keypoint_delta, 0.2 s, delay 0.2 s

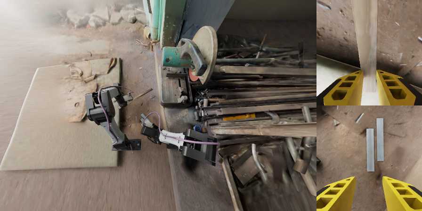R -35 767 78, -29 90 32, 72 -2 69, 44. L -290 791 300, -5 100 -3, 58 0 -81, 21. Camera 886, 4 94 35, 100 -4 0

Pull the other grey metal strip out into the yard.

R499499500495499496501501503 L547546524507500529523501487
